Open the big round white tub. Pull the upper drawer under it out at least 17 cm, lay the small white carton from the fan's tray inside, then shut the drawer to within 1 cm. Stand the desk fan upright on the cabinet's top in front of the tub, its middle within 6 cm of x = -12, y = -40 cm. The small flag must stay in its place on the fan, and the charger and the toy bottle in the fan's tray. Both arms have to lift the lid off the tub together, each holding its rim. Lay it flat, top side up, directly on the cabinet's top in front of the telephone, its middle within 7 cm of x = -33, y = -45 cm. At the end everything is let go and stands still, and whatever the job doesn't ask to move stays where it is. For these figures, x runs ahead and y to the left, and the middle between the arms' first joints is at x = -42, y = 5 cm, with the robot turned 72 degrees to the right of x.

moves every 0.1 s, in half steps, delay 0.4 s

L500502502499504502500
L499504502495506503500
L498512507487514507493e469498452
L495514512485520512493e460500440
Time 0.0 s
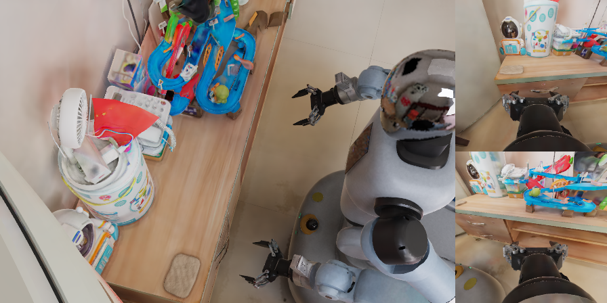C565 R552919483421562499501502600104e688834449 L511911356425557532540501592104e649840298

L496522516479526516486
L496526517476530519490
L496526517474532519486
L496528516473532517490
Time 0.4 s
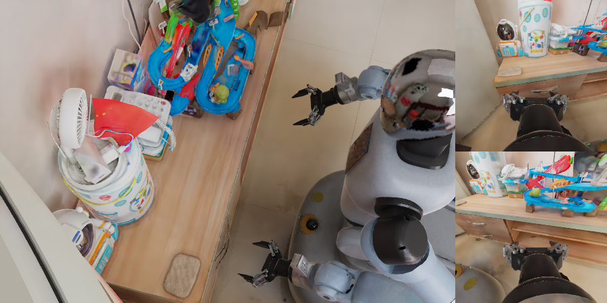C565 R552919483421562499501502600104e688834449 L510912357424556534546508588100e646840294

L496526517476532519486
L494526518476530519490
L496528516476530519486
L494524518476532519490
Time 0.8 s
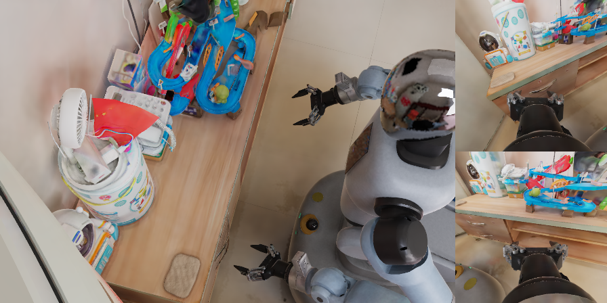C565 R552919483421562499501502600104e688834449 L509916361425552541561530573085e637841285

L493526514474532519485
L494524518474532519490
L494526516474530519486
L494526518476530519490
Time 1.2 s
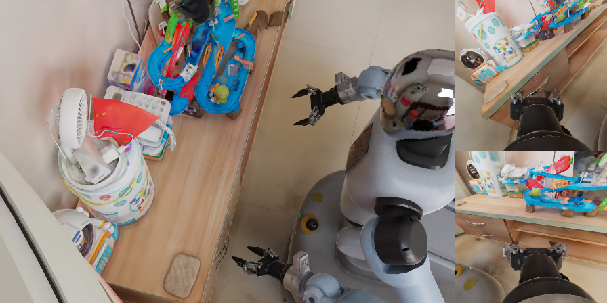C565 R552919483421562499501502600104e688834449 L509921365428550548570551550069e628843279

L492526518476532519485
L490528519474532519490
L484530525476530519487
L483534529477528516491
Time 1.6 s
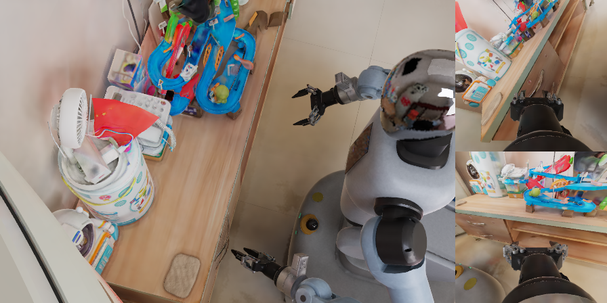C565 R552919483421562499501502600104e688834449 L508926369433550555569569522053e618844274

L475534531485520512492
L470534535491512506500
L472530534495506503500
L474524529
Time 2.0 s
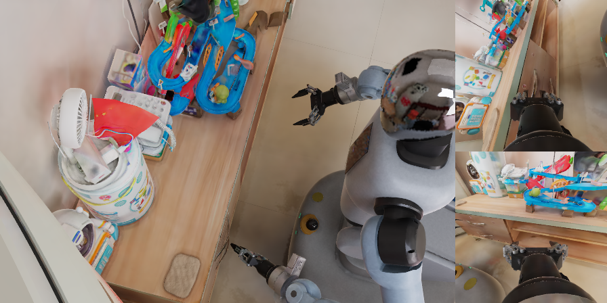C565 R552919483421562499501502600104e688834449 L507933374439552560561579494037e609847273

L487514516500500500468
L495506503500500498468
L500502500500500498479
L500500500500500500485
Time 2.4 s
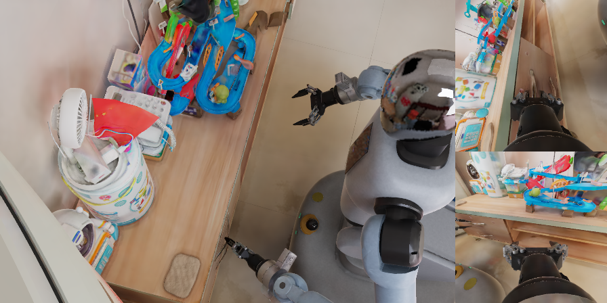C565 R552919483421562499501502600104e688834449 L501939381441553561556581484032e601853277

L500500500500500500485
L500500500500500500485
hold
hold
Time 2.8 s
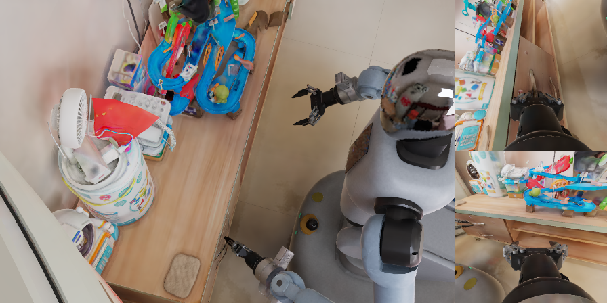C565 R552919483421562499501502600104e688834449 L500940381441553561556581484016e601854279

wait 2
L516500496
L533500492
L562500484
L582500481
L594500478
L595500478
L595500478
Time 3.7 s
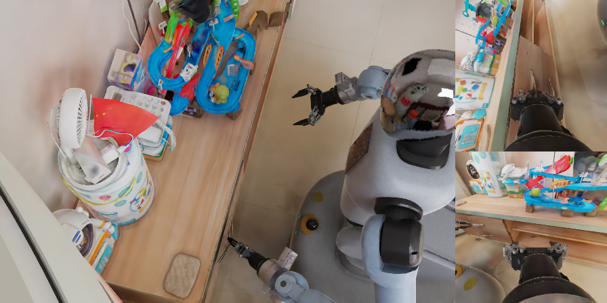C565 R552919483421562499501502600104e688834449 L506940380441553561556581484016e604852277

L594500478
L594502478
L596502480
L590502481
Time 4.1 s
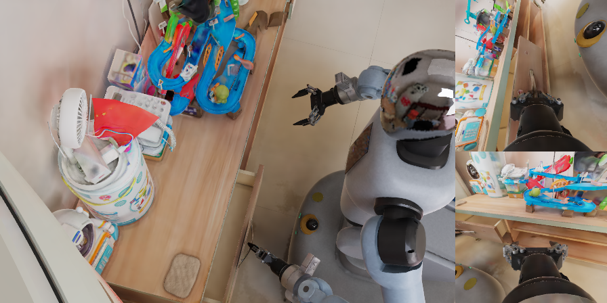C565 R552919483421562499501502600104e688834449 L523940375441553561556581484016e613844272

L584502483
L561502489
L542502493
L522502498
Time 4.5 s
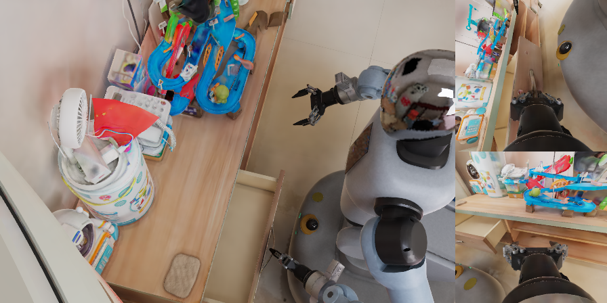C565 R552919483421562499501502600104e688834449 L540940371440552561556582484016e619837269

L515502500
L511502501
L509502502
L509502502
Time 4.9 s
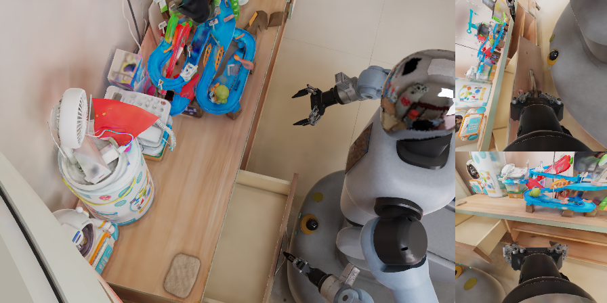C565 R552919483421562499501502600104e688834449 L548940369440553561556581484016e622834267

L507502502
L507502502
L507502502
L507500502
L505500503
L505502503
L503502503
L503500503
L503500503
L503502503
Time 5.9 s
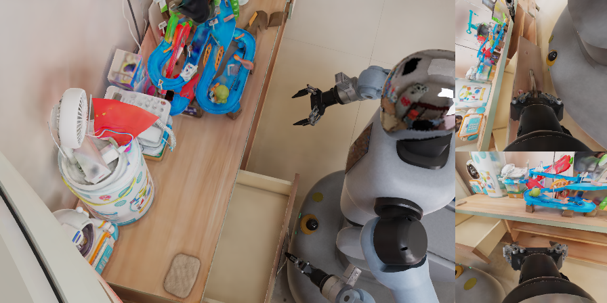C565 R552919483421562499501502600104e688834449 L548940369441553561556581484016e622833267

L503502503
L503500503
L503500503
L503502503
L503502503502500500520
L503500503502500500520
L500502502500500500517
L486498495499498502505
L486496495
L491496496
L493498498
L508480490
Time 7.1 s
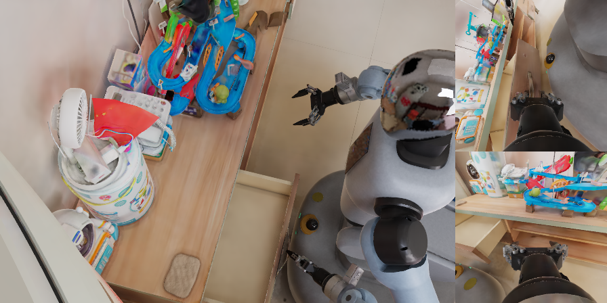C565 R552919483421562499501502600104e688834449 L551940370442553562557581484034e623833267

L519460479
L519428479505498495500
L511406485510494489500
L484386502515488486500
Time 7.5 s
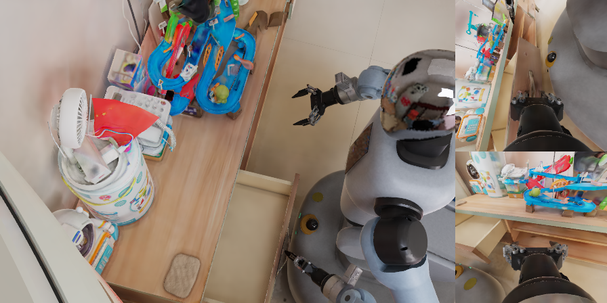C565 R552919483421562499501502600104e688834449 L549939369441553561556581484034e622832267

L468380512520484482500
L439382522526484489506
L423396524527486493506
L409410523528488495511
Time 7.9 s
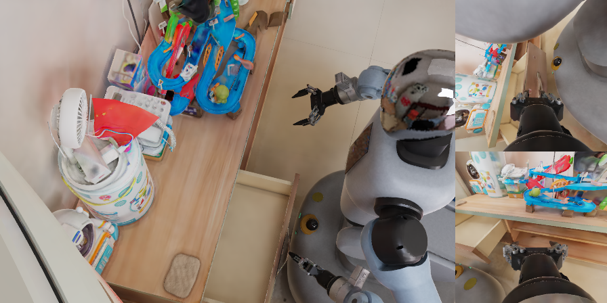C565 R552919483421562499501502600104e688834449 L551925365441553561561578490034e622821260

L402416527529488499508
L397420526529486501511
L397420526529486499508
L397420524529486499511
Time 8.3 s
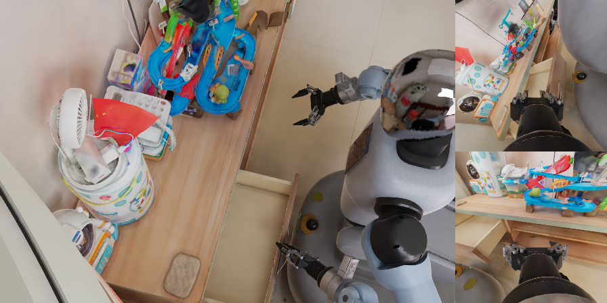C565 R552919483421562499501502600104e688834449 L538903368439548563569572512040e619813256

L395416525529486501508
L397420526529486501511
L395420525529486501507
L396422522528486497510
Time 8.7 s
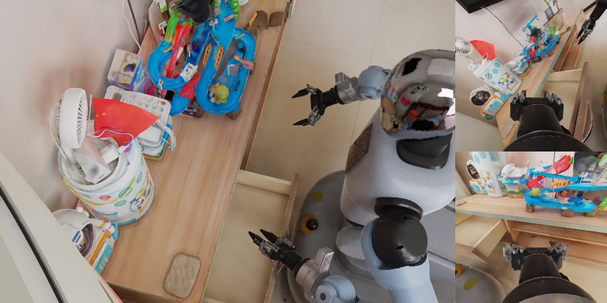C565 R552919483421562499501502600104e688834449 L515886373432535565568564536054e616822259

L396424520528488495507
L393420519528492495508
L392424513525494492505
L391424509524498490506
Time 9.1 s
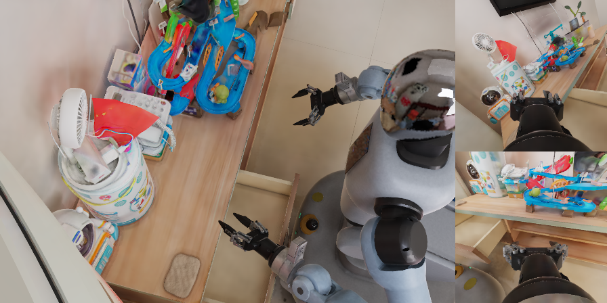C565 R552919483421562499501502600104e688834449 L494870378426523564564552556065e611836265

L390424507526500487500
L387426502525504483500
L386426500524508481500
L383428493521510478500
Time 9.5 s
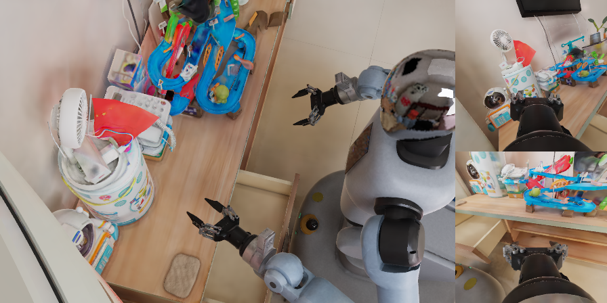C565 R552919483421562499501502600104e688834449 L476857381425517564565537566073e601848272

L383432493521514476500
L380428489523514476500
L379432488523514476500
L398444489517512479500e388454512
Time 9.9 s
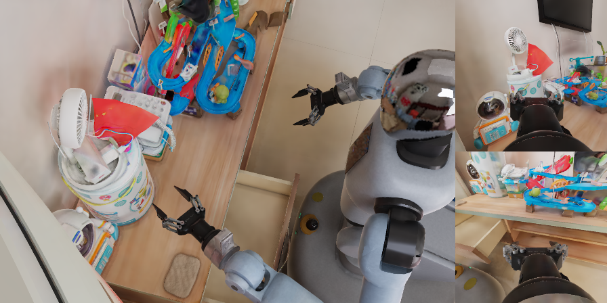C565 R552919483421562499501502600104e688834449 L454843383432516571573513567076e580855280

L415456491514508482500e406448505
L445478494507506488500
L466490496504504493500
L484500496
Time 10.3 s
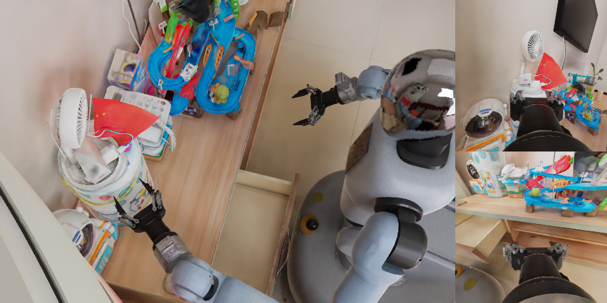C565 R552919483421562499501502600104e688834449 L432829382444514581581489558076e555852286

L496502499e497488488
L502504501e501490487
hold
hold
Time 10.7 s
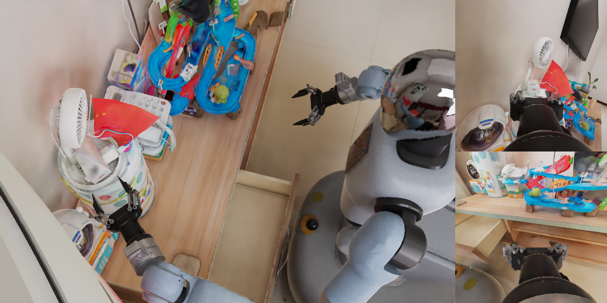C565 R552919483421562499501502600104e688834449 L422824381448514584582480554076e543845287

hold
hold
L488502518
L476506537
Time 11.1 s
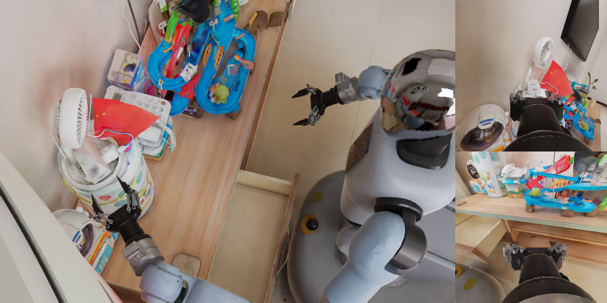C565 R552919483421562499501502600104e688834449 L422824381448514584582479554076e542844287

L470508551
L466510554e463486526
L471506547e467482517
L475508539
L485504522500500500460
L496504507500500500460
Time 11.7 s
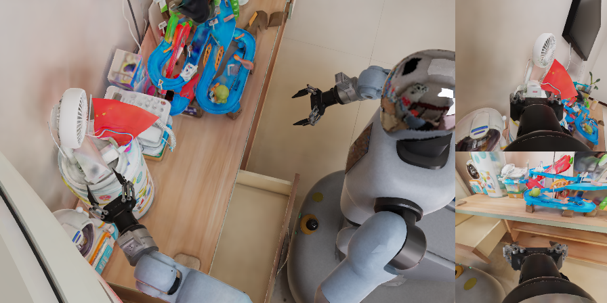C565 R552919483421562499501502600104e688834449 L418825389448514584582479554076e538844291

L498502499500500500460
L498502499500500500475
L498502499500498500486
L500502498500498500486
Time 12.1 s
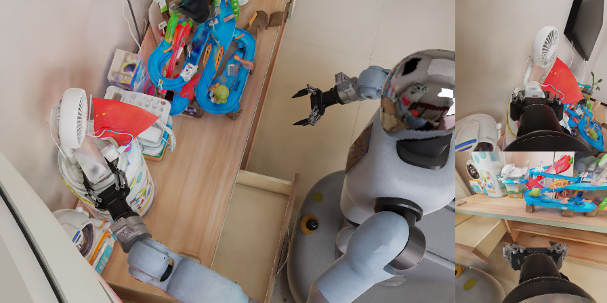C565 R552919483421562499501502600104e688834449 L414826396448514585582479553056e533842294

L502502500500500498486
L508490490504500501490
L515476478510500506490
L517470471510500508490e521496468
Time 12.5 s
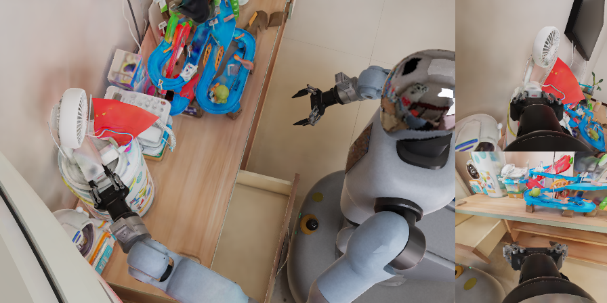C565 R552919483421562499501502600104e688834449 L414826395448514584582480554036e534842294

L516472473510500506490e519492468
L509484485
L505496497
L502496500
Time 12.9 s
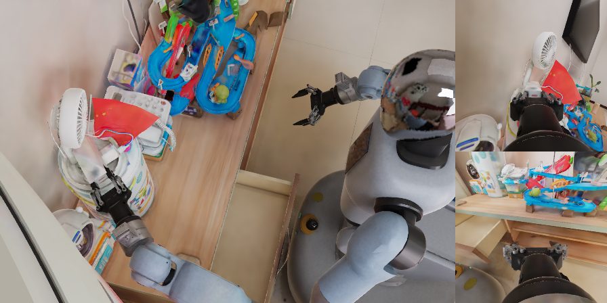C565 R552919483421562499501502600104e688834449 L416822392448508585583479552036e536843292

hold
hold
L500496500
hold
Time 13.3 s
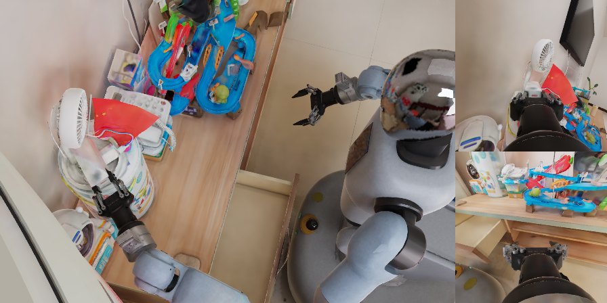C565 R552919483421562499501502600104e688834449 L417821390448506585583479552036e538842289

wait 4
L523500494500498500490
L545500489502496501490
L583502485502496501490
L609502480502494501490
L628512492503496503490
L633526505503496503490
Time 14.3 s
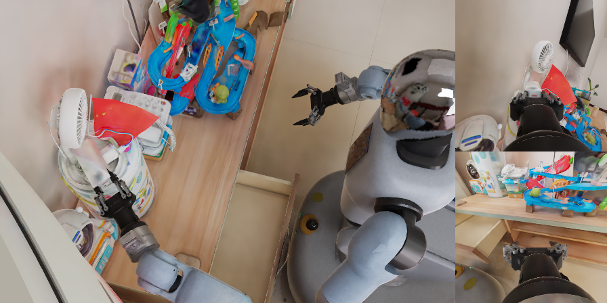C565 R552919483421562499501502600104e688834449 L421820388446504584582479553036e543844285

L625550522503498503490
L618560534503500503490
L611570540504498501490
L612570542
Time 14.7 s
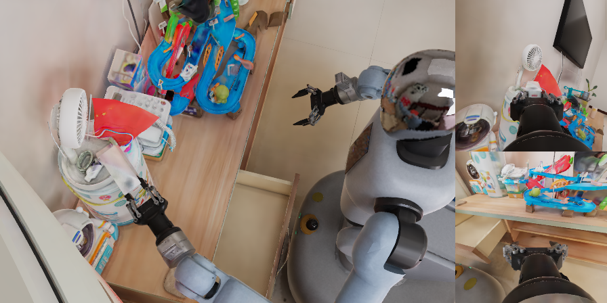C565 R552919483421562499501502600104e688834449 L443822385442501581579479557036e561847277

L611580540
L605582533
L601590524494502493490
L598594518491504490490
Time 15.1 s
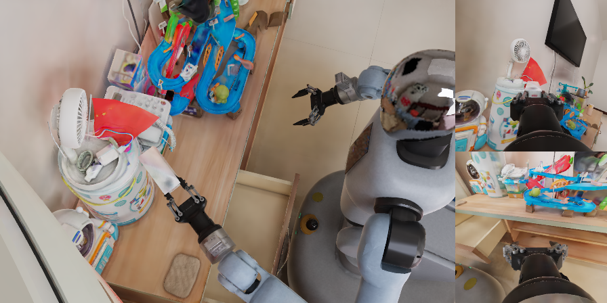C565 R552919483421562499501502600104e688834449 L465835392440498580579480559036e581850274

L594596511489504488490
L590604504484506486490
L587604502482506486490
L584602499482506486490e543478489
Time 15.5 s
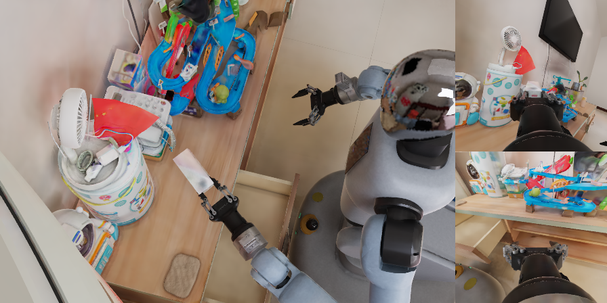C565 R552919483421562499501502600104e688834449 L483849396440501580579480558036e594849272

R508502482500494502490 L587604501481508484490
R516502465499488504490 L584608499481508484490
R534508438497480505472 L579614501478510485490
R542512423500474506477 L575618502475512484490
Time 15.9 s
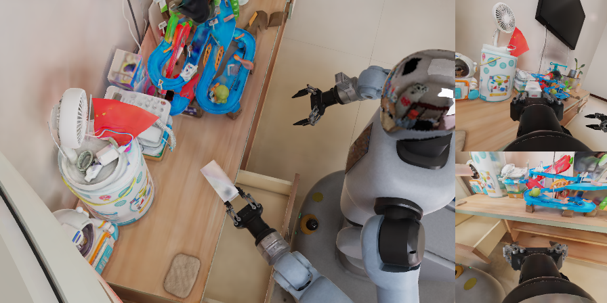C565 R552919483421562499501502600104e688833449 L502872397444517581579481558036e604844269

R548514413498472507464 L554614503471518483490
R548514413498474507475 L538614505466526482490
R546514414498474507464 L500602508465530486490
R546512412498472507475 L479598514468530488490e413550532
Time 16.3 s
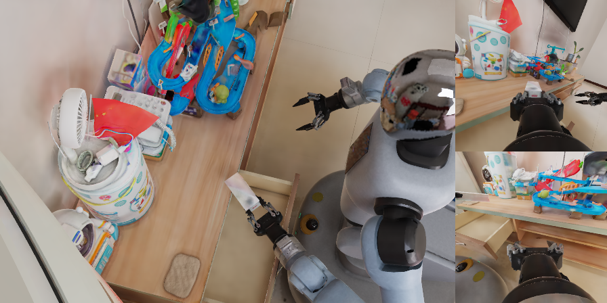C565 R556918472419557488487501599078e691830449 L518894397453534581581481555036e605842268

R542514413498472507466 L451594519480520493490e424556548
R537516412497474505477 L440594524489510497490
R522522416499480504479 L454584506493504498490
R506524420499486504489 L469564491
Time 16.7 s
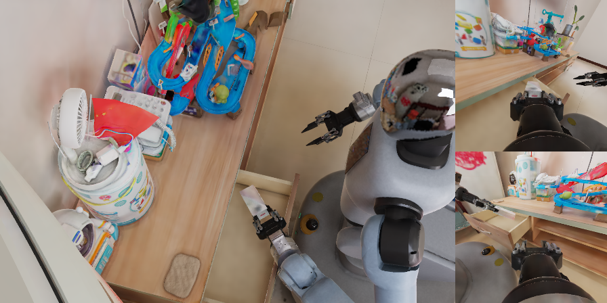C565 R563920456419552474470501595042e693825449 L522915399472556578588482544036e597846269

R488524429497492503488 L483550475
R479526435499494502494 L490542469
R471528441 L493542465
R467530442 L493548458
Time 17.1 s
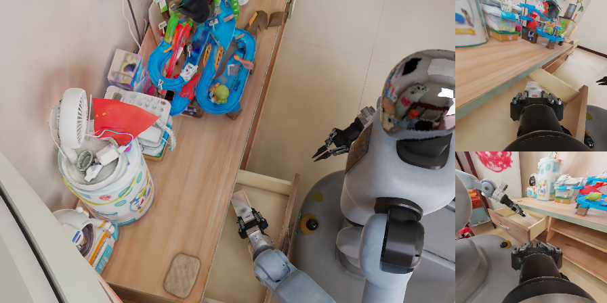C565 R569923438423549460454500589009e693825449 L513931402479562576591483539036e586854278

R472524456 L495552458
R479518466e486520502 L495548464
R490510484e492510510 L499530480498500499524
R499504494 L500516492498500499525
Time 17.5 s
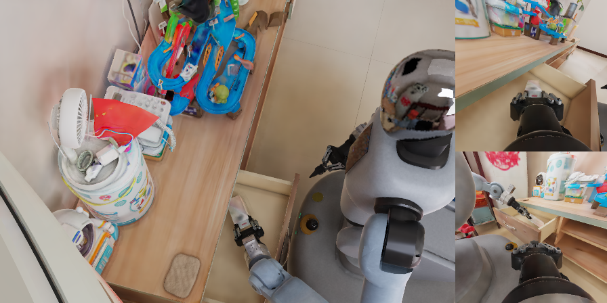C565 R565929425424547456450499587000e691831446 L511937398480561577591483538036e585855278

L502504500498500500519
L502502501500500500506
L505502503
L504504501
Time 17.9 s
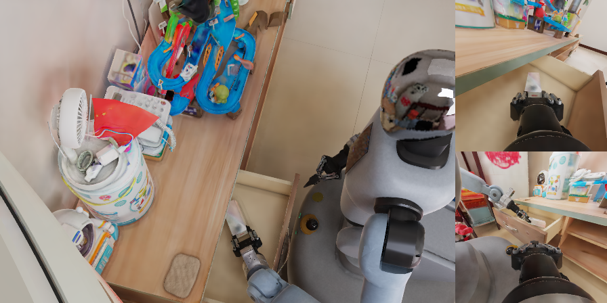C565 R561931419423547456451500587000e688835444 L510944392479562575591483539047e584855278

hold
hold
hold
hold
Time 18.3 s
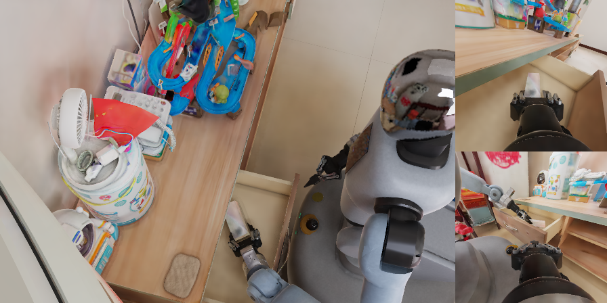C565 R561931419423547456451500587000e688835444 L510944392479562575591483539059e584855278

hold
L507478502502498501500
L511456503505494503500
L520420505509490504500
L526396506514488505500
Re498498517 L519378512517486510500
Re499498519 L509370512518484514500
L485370512520482522500
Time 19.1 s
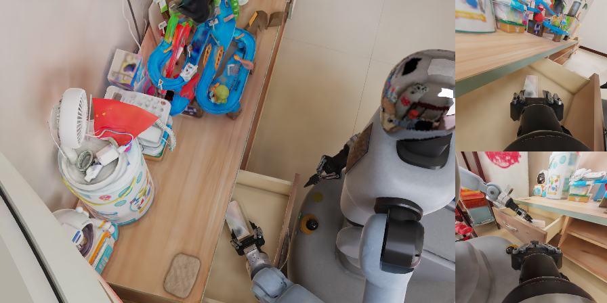C565 R561932419423547456451500587000e688835445 L512936392475560576589483542059e589852275

L465374509520480528500
R482500503 L451380509520476530500e553504515
R465500507 L445380510521476532500e551518528
R447496511 L437386506518476530500
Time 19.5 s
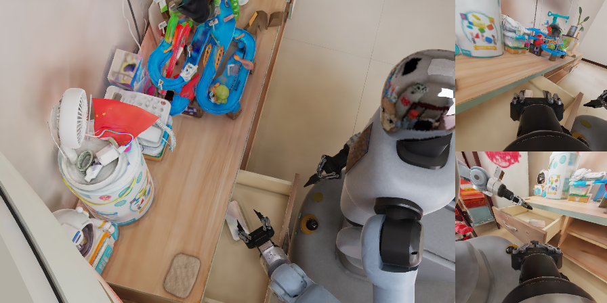C565 R561932420423547456450500587000e688835447 L513914394463548579586485550059e598846270

R442498515 L432390501515478527500
R421496522 L428392500514480523500
R402492529 L421390498514480521500
R396490531 L416394495511482518500
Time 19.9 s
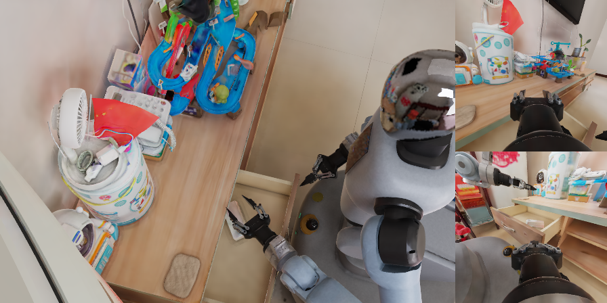C565 R556932420424548456450501587000e685839447 L501887395439524575577497564059e607848273

R398490530 L414398493508482515500
R400490530 L409398490507484513500
R400490530 L409400492507486511500
R402490527 L404402487504484509500e445540551
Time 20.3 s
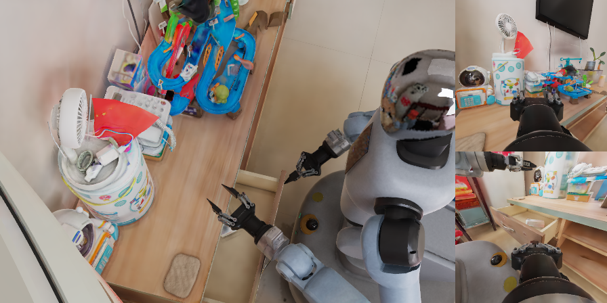C565 R541933424424548456450501587000e676848450 L486867395427509567568501574059e606854280

R404490527e428538527 L406402487504484507500e438538555
R425490521e444526525 L406400487504484507500
R447492518 L406400487504486509500
R464498513 L404404487504486509500
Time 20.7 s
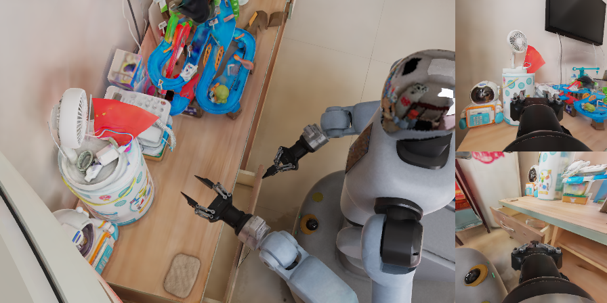C565 R523933429424548456450501587000e664857453 L468849393419502559559502581059e596861288

R470498512 L403408484504484507500
R482498509 L401412494503486505500
R491498506 L397418502503488505500
R495498505 L398436514503492505500
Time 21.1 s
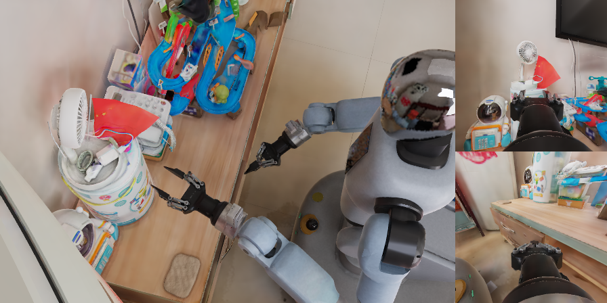C565 R511932431424547456450500587000e655862456 L449830390413496550550502587059e581867299

R497498505 L401452525503494503500
R497498505 L425474523
R497498503 L449484517
R497498503 L475496508e473486499
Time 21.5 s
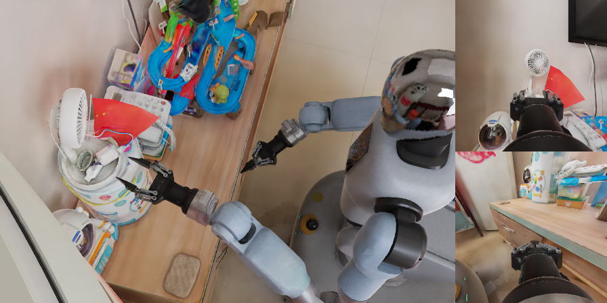C565 R509932432424547456450500587000e653863457 L431816390410492543543502590059e564867309

L492498502e485490491
hold
hold
hold
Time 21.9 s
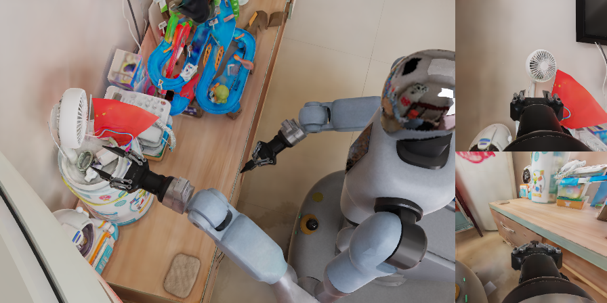C565 R509932432424547456450500587000e653863457 L418810395409491541541501591059e552864316

R519492503 L477496508
R541484506 L457492517
R567464505502498501514 L437488528
R581450502505496503506 L426488533
R554420501516496513510 L426490533e436462525
